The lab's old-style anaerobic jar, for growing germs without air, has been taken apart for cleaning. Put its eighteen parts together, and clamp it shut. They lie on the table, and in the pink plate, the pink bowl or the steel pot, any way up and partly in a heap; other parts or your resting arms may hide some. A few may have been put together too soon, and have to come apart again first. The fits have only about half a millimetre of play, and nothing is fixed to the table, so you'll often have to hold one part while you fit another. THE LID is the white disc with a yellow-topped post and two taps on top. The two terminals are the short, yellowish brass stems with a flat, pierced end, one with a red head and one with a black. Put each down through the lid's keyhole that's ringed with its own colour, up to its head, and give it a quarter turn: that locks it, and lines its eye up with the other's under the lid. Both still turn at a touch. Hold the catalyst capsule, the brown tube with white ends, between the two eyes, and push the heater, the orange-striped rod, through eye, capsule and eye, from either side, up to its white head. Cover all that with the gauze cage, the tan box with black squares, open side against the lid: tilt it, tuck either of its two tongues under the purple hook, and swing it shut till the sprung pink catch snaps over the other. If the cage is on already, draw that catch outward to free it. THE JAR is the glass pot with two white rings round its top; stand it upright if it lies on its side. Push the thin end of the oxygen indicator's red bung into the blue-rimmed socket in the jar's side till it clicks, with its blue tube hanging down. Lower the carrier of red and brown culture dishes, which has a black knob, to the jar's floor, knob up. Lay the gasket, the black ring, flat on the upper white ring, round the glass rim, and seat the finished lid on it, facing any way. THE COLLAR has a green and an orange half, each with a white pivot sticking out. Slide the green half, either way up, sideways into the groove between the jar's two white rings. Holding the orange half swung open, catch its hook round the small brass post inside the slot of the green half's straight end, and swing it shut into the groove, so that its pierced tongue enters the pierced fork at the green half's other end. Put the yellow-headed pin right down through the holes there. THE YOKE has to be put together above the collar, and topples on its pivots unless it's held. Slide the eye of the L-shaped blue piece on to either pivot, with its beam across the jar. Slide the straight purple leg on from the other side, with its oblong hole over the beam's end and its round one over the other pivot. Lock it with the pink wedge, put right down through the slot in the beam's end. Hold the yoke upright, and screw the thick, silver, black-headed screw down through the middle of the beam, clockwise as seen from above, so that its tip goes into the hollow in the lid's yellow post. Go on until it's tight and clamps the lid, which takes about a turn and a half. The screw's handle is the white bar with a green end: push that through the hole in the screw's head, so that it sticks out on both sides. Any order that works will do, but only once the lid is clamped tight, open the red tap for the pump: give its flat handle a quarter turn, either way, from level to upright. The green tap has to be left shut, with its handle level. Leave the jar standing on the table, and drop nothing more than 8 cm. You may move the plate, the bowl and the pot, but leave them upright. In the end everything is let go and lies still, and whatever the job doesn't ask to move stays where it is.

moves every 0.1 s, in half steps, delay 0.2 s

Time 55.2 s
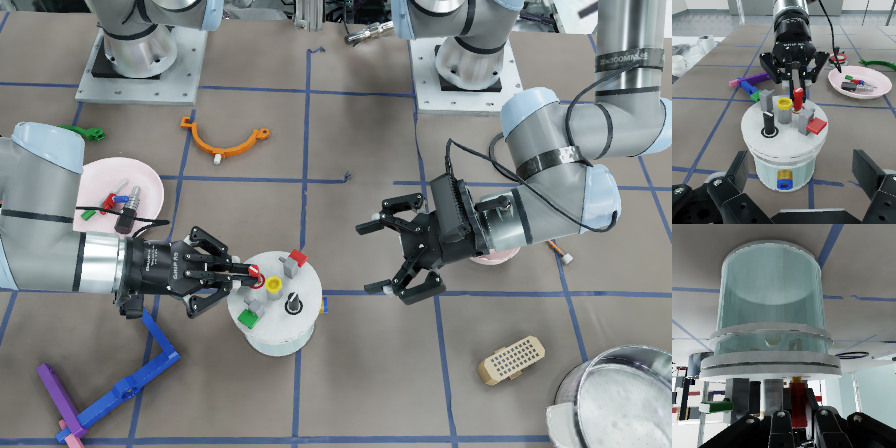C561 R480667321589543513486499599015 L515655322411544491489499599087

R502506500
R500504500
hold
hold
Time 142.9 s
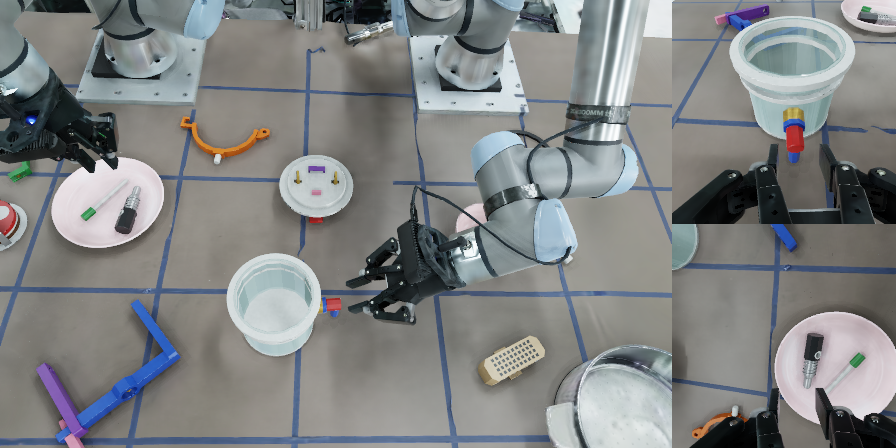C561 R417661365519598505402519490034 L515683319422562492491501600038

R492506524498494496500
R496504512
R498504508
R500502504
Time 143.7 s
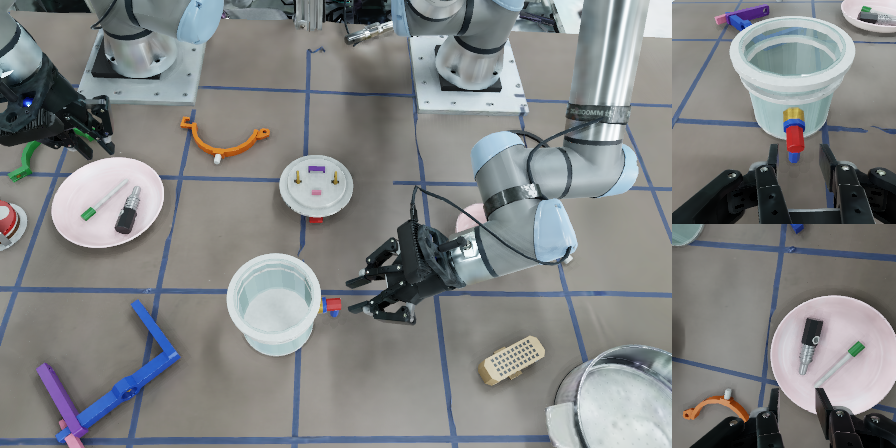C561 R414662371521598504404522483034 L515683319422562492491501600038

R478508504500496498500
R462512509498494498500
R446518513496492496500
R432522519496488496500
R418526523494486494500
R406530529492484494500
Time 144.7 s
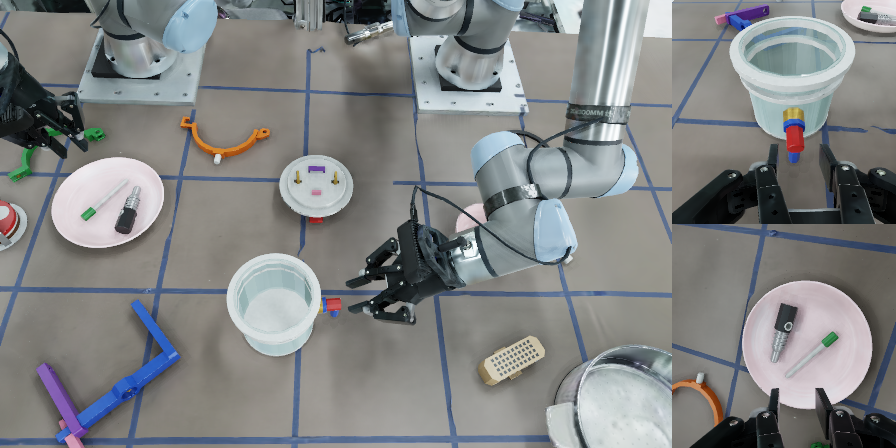C561 R400667376525597502406525475034 L515683319422562492491501600038

R385544568480478492500
R387544574478478494500
R391546580478476494500
R397546584476476496500
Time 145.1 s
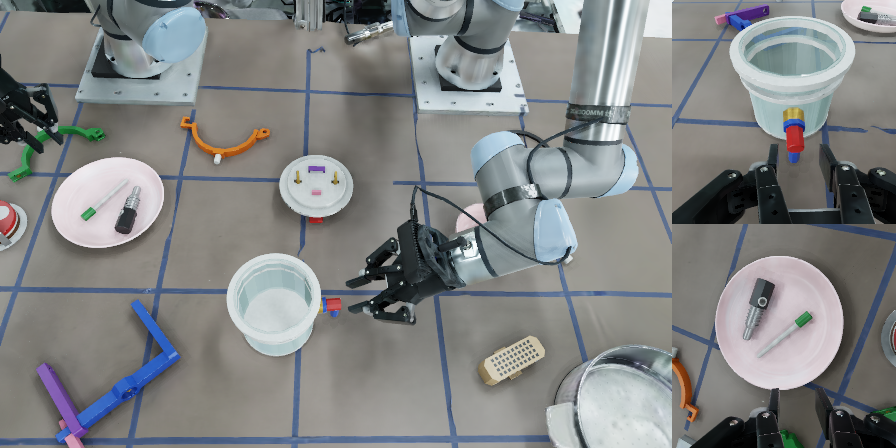C561 R386672383528596498410526465034 L515683319422562492491501600038

R405544588474478496500
R413544589472478498500
R421542589472478500500
R429542587472480502500
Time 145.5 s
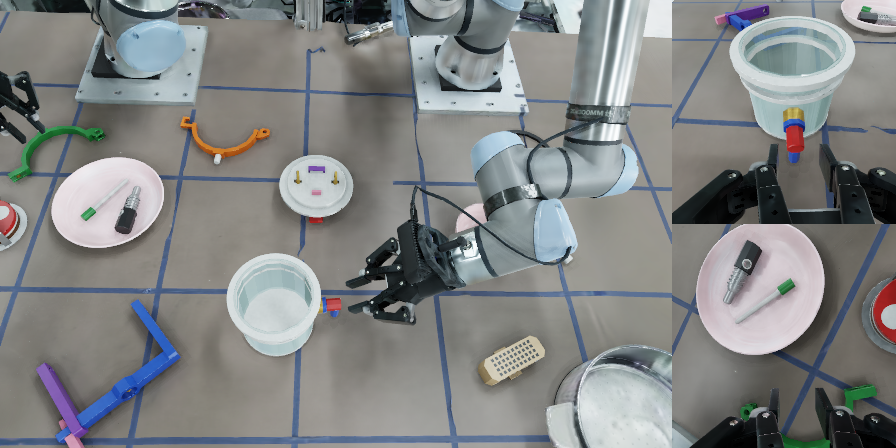C561 R373677392531595491414524454034 L515683319422562492491501600038

R437540585472480504500
R443538581472482504500
R451536577474482506500
R459532571474484508500
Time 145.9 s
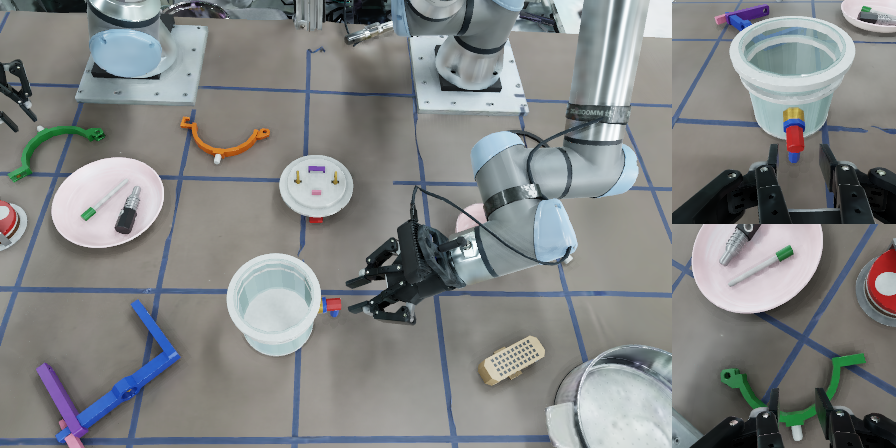C561 R365682403532593483419517444034 L515683319422562492491501600038

R465530563476484508500
R471526556478486508500
R477522548482488508500
R481520540484490508500
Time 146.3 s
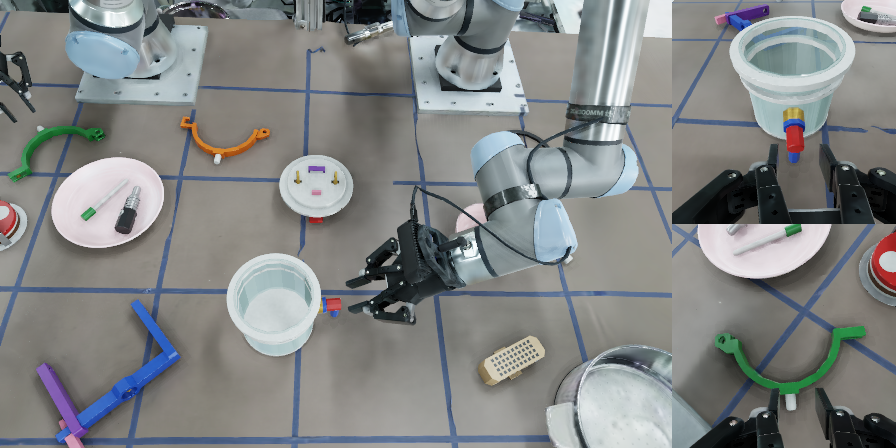C561 R359687412531592475423509437034 L515683319422562492491501600038

R485514532488494506500
R490510522492496506500
R492506514494498504500
R496504508
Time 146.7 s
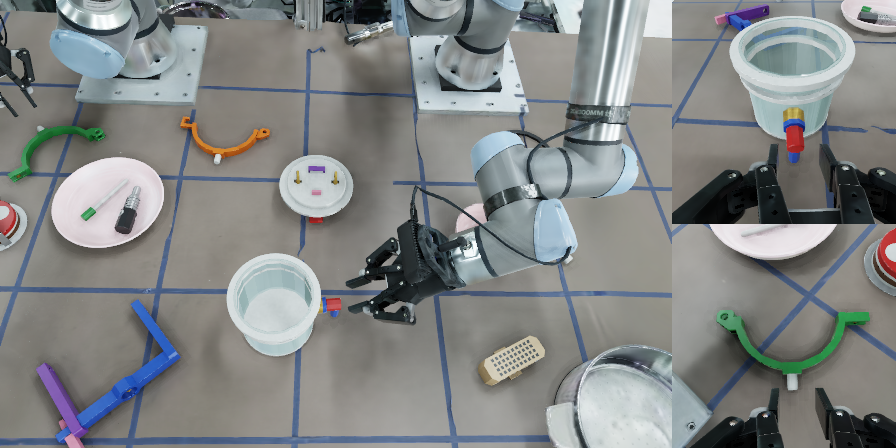C561 R357689417529591470425502433034 L515683319422562492491501600038

R496502504
hold
hold
hold
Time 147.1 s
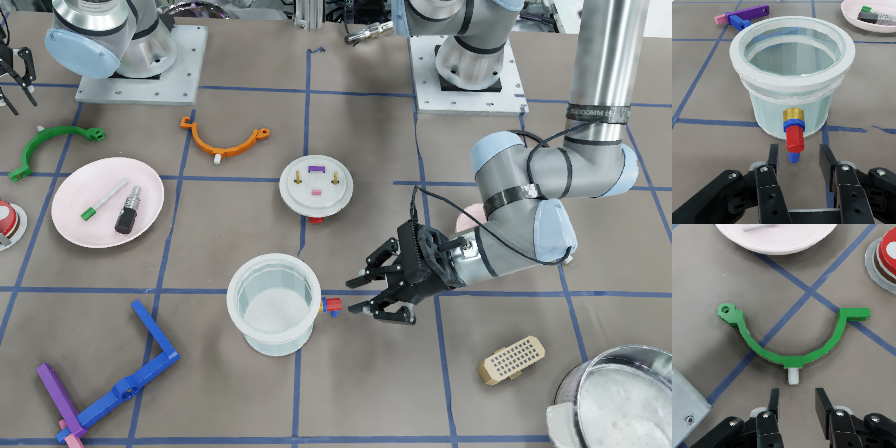C561 R357690418528591468426500433034 L515683319422562492491501600038

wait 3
R502506498502500500494
R504514496502500500494
R508524492502500500494
R514534490
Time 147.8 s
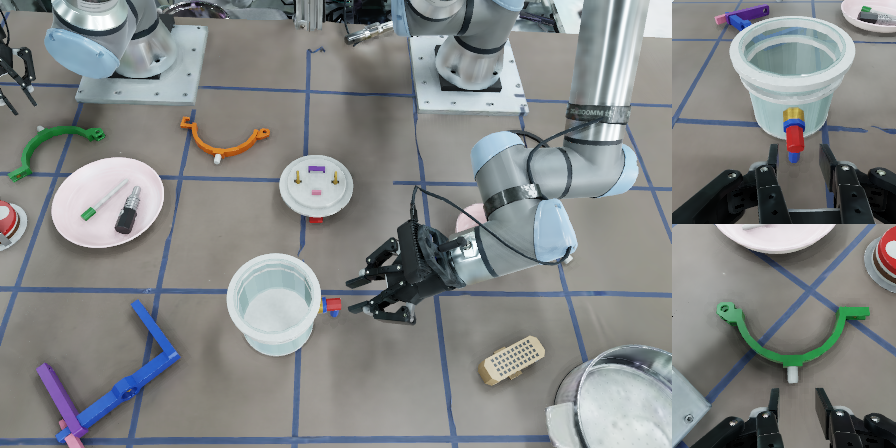C561 R356690418528591468426499433034 L515683319422562492491501600038

R512528490
R514532490
R514534488
R512532488
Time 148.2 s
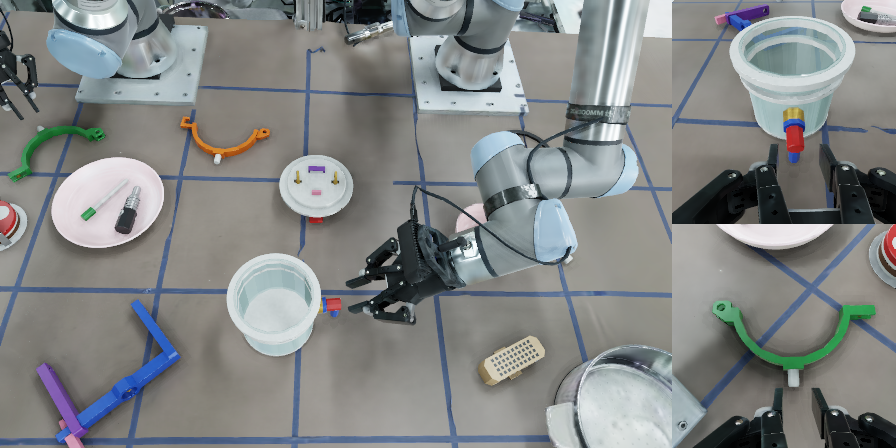C561 R357693417528591469426500433028 L515683319422562492491501600038

R514534488
R514536486
R510528490
R510524492
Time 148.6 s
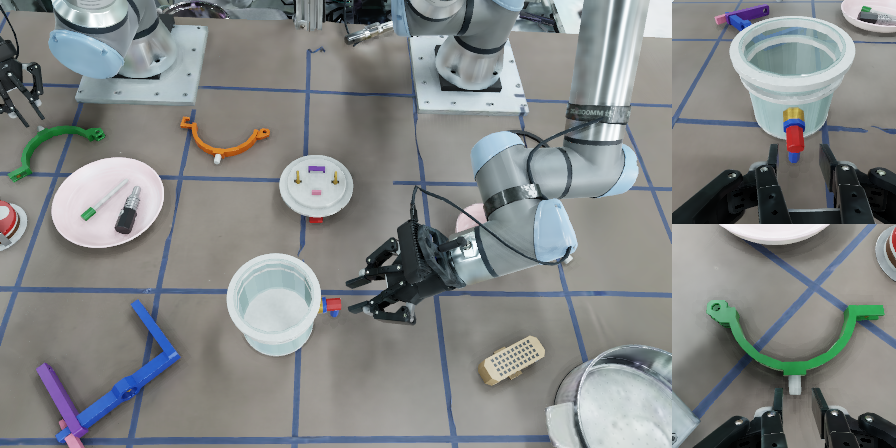C561 R358697416528591469426500433028 L515683319422562492491501600038

R508520492
R506514494
R504510496
R504506498498500498473
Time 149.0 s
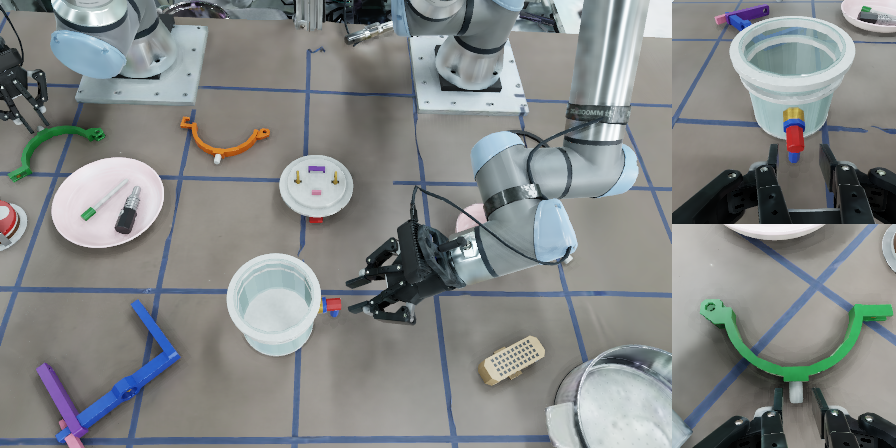C561 R359700415528591469426500433028 L515683319422562492491501600038

R502502498498500498472
R502502500500500498472
hold
R502500500500500500480
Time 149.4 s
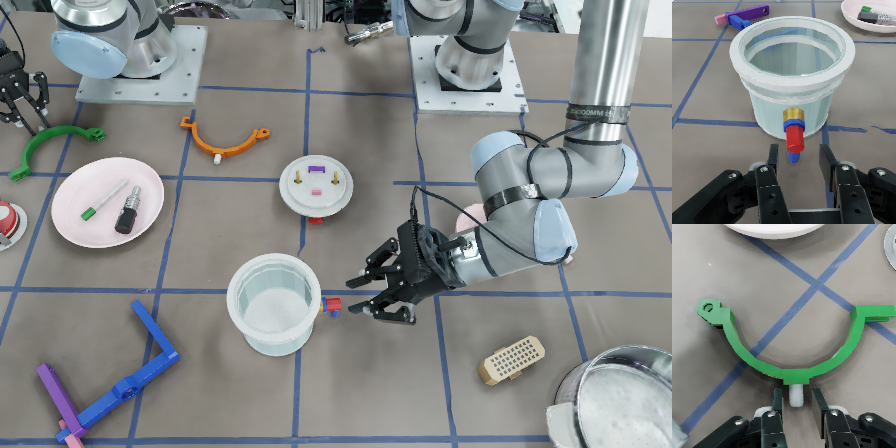C561 R360701414528591469426500433024 L515683319422562492491501600038

R500500500500500500488
R500488500500500500488
R500476500500500500488
R500476500
R498466500
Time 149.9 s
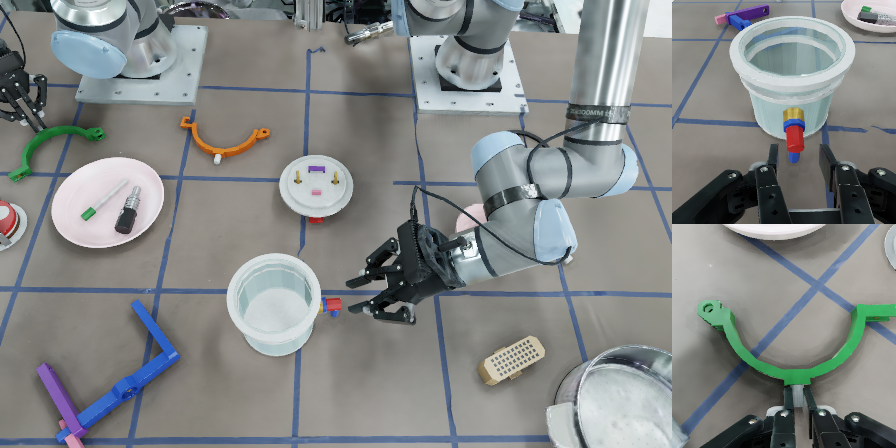C561 R360701414529591469426500433012 L515683319422562492491501600038

R498462500
R498462500
R498458500
R498454500
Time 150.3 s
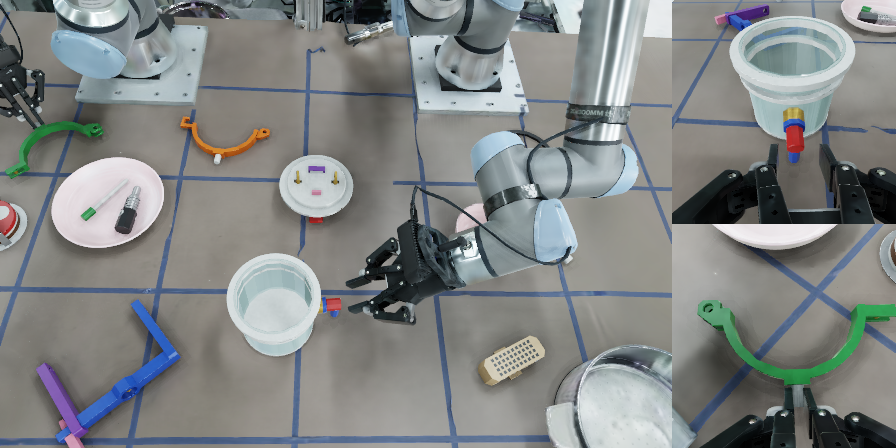C561 R360697414529590469426500433012 L515683319422562492491501600038

R498464500
R498474500
R498484500
R498490500
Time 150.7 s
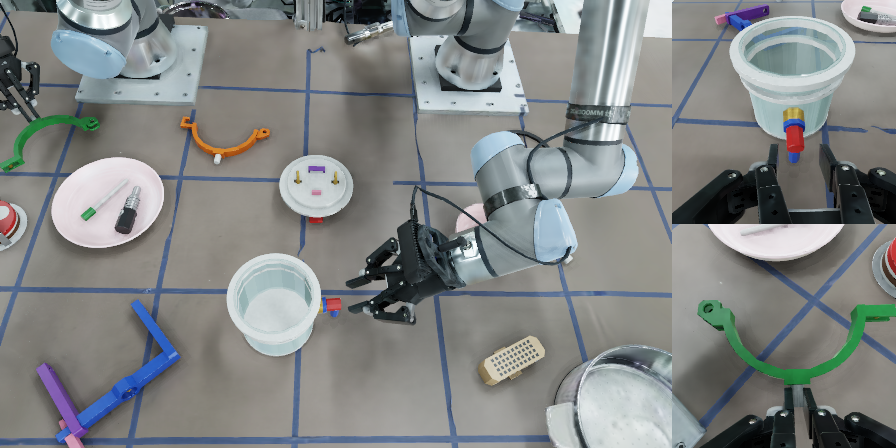C561 R360692414529590468426500433012 L515683319422562492491501600038

R498494502
R498496502
hold
hold
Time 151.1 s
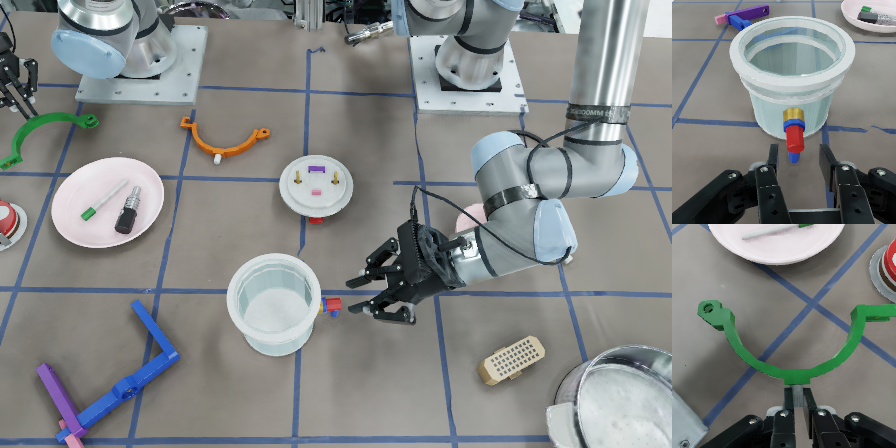C561 R360691414529591468426500433012 L515683319422562492491501600038

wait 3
L496494502500502500500
L482476510498510496500
L462448525496522490500
L443414543492534484500
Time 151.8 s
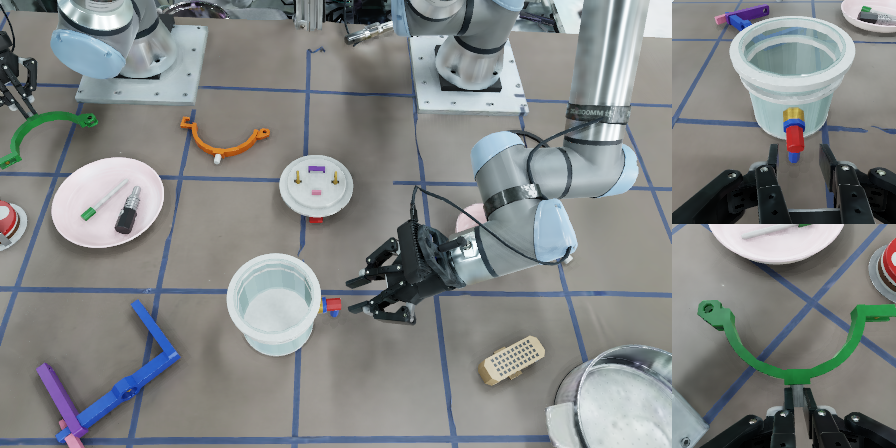C561 R360691415528591469426500433012 L515682319422562492491501600038

L427386565490544480500
L419366585488552478500
L422358597488554478500
L432368599488550482500
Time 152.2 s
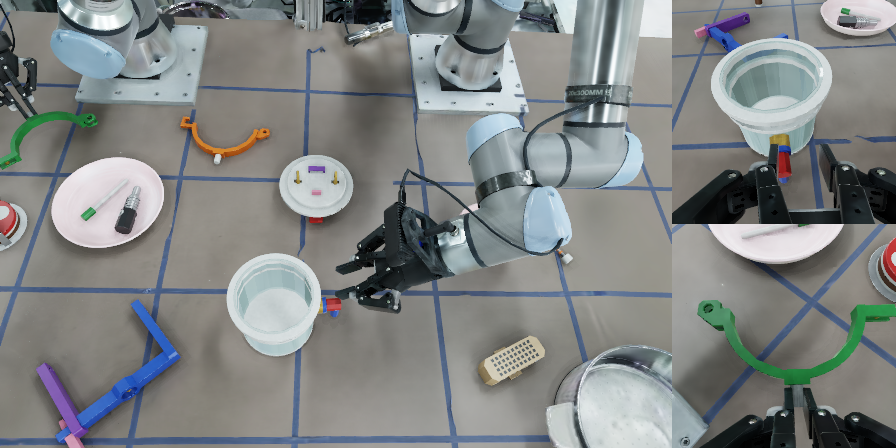C561 R360691415528591469426500433012 L509674323425566500503504600038

L447392583490540486500
L467426559494528490500
L481456536496518494500
L490476520498510496500
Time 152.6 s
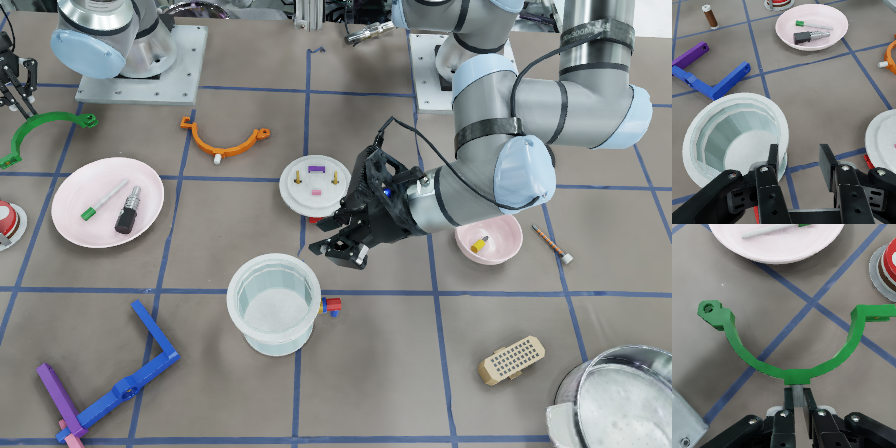C561 R360691415528591469426500433012 L501659334431572511524508597038

L496488510
L498494504
L500496502
hold
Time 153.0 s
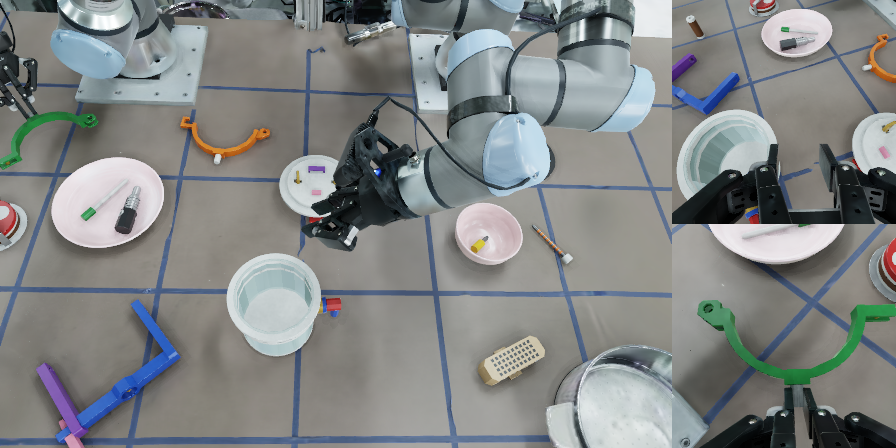C561 R360691415528591469426500433012 L499655338434573514530508595038

hold
L486508508498508498500
L449532535494528492500
L395566576488560482500
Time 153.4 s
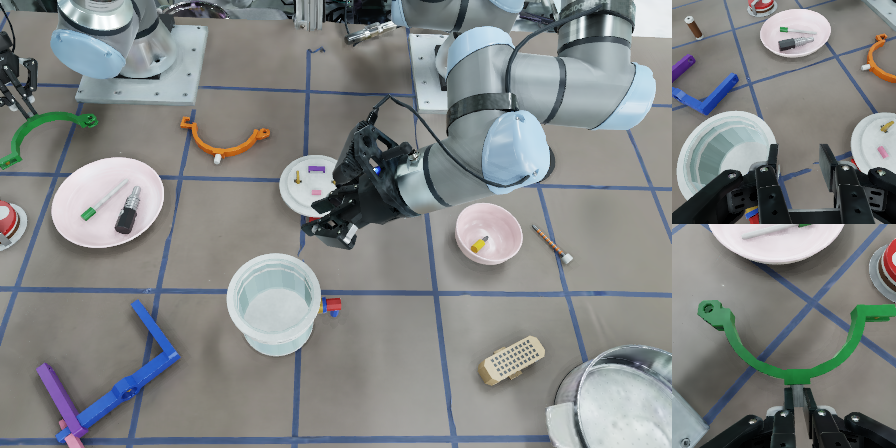C561 R360691415528591469426500433012 L499654338434574515530508595038

L342606629482598474500
L360594614486586478500
L334614655482612474500
L325628689480632472500
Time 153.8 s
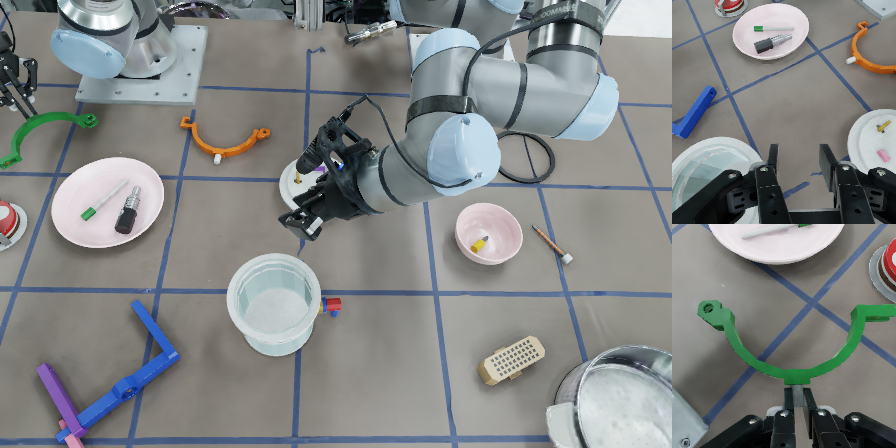C561 R360691415528591469426500433012 L489660345443578524550510586038

L359604658484610478500
L355614686482624476500
L365612694484628478500
L396588656488602484500
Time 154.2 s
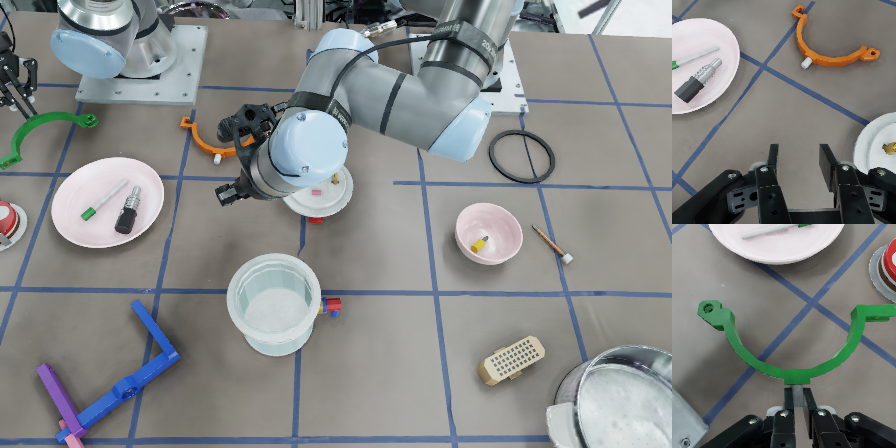C561 R360691415528591469426500433012 L469674365467586539585508552038

L408582649490598486500
L432564619494576488500
L455546585496554492500
L473530554498534494500
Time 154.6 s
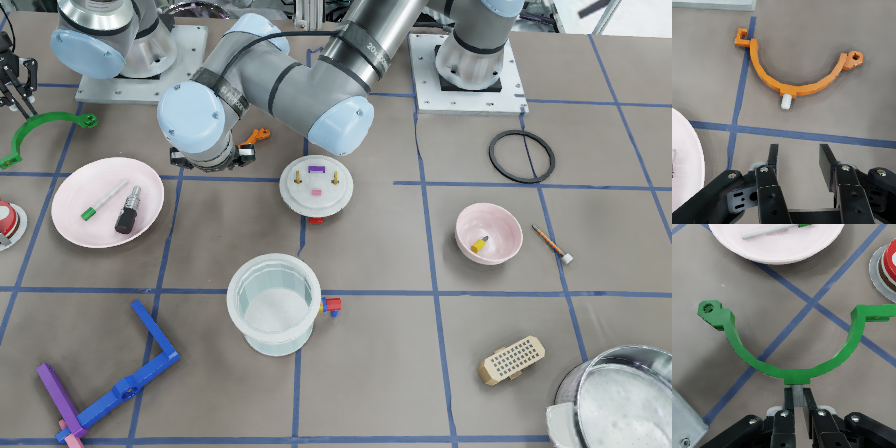C561 R360691415528591469426500433012 L455684384493590543600503509038

L486518528498518496500
L494512514500508498500
L496508506
L498508502
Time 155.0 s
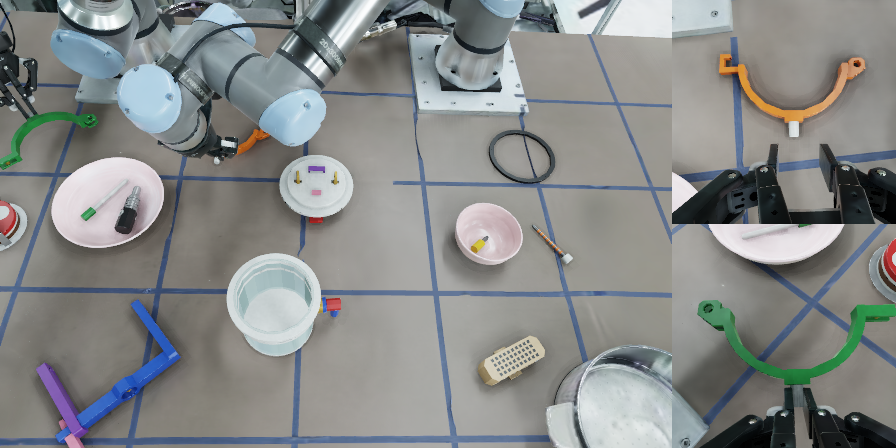C561 R360691415528591469426500433012 L451688392504591542600501491038

L500506502
L500504500
hold
hold
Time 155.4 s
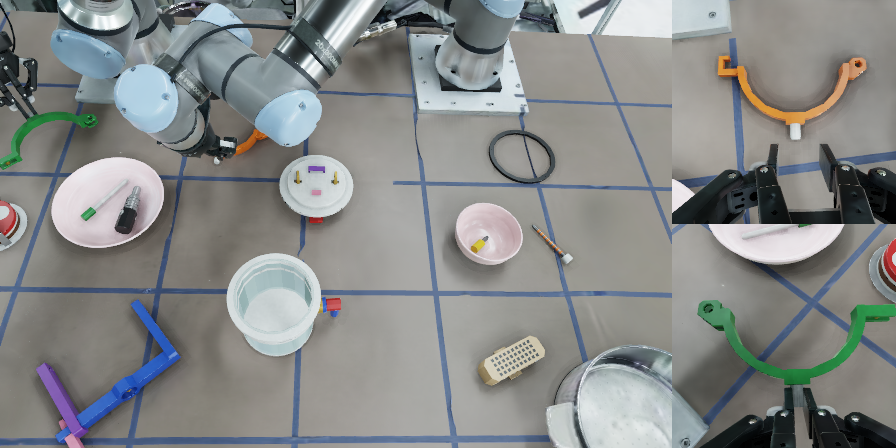C561 R360691415528591469426500433012 L451689393504591542599500489038

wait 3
L500506502500500500491
L502512506500500500491
L502524512500500500491
L502532516
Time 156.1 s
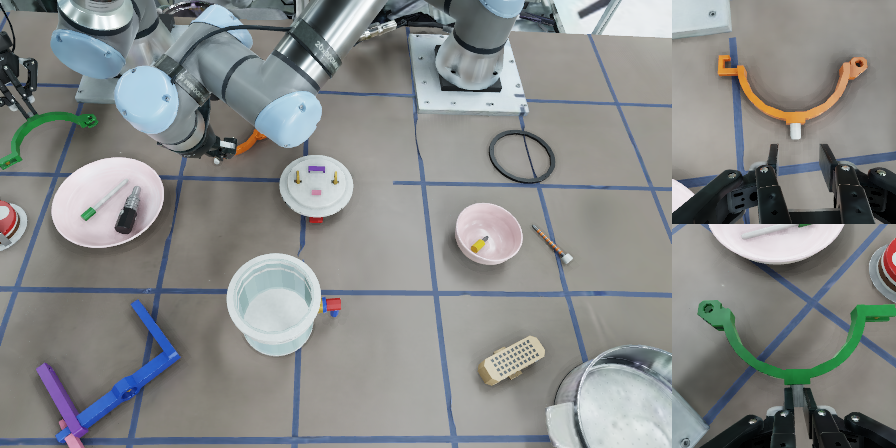C561 R360691415528591469426500433012 L451689393504591542599500490038

L500530514
L500532518
L500536518
L500534518
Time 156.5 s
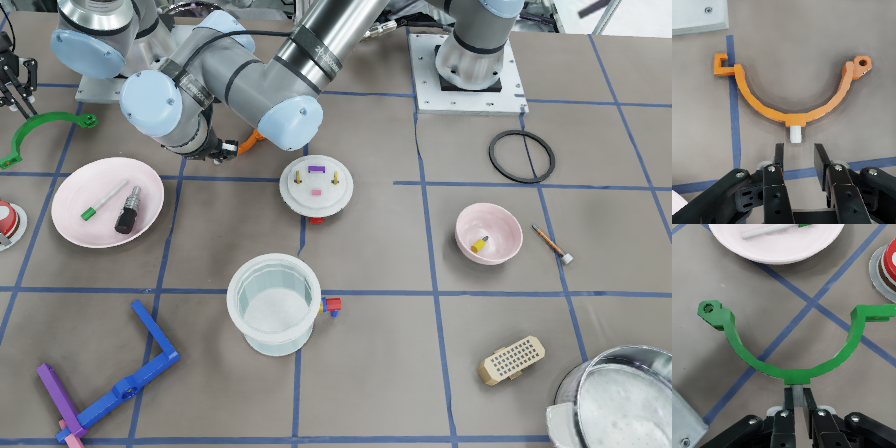C561 R360691415528591469426500433012 L451692394504591542599500490029

L502536518
L502538520
L502530516
L500526514
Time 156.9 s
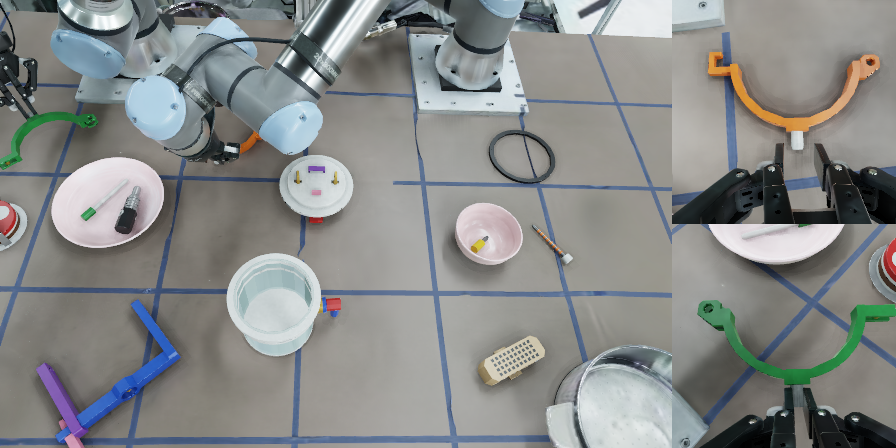C561 R360691415528591469426500433012 L451696396504591542599500490029

L500522512
L500516508
L500510506
L500506504500500500471
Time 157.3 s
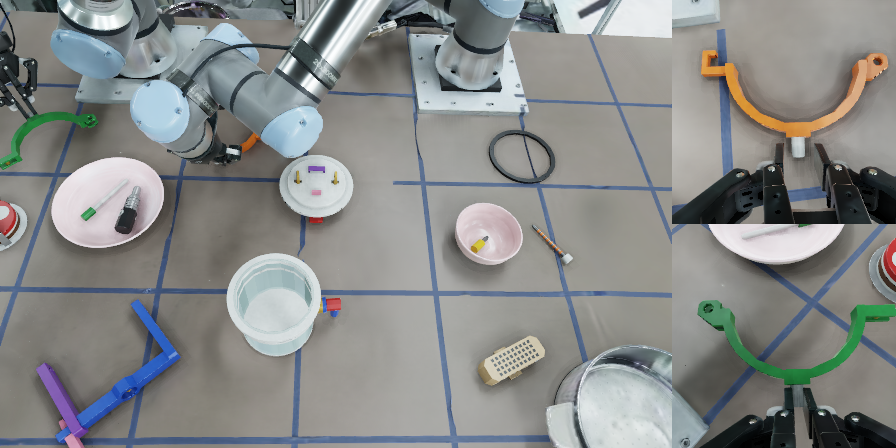C561 R360691415528591469426500433012 L451700398504591542599500490029

L500502504500500500471
L500502504500500500471
hold
L500500502500500500486
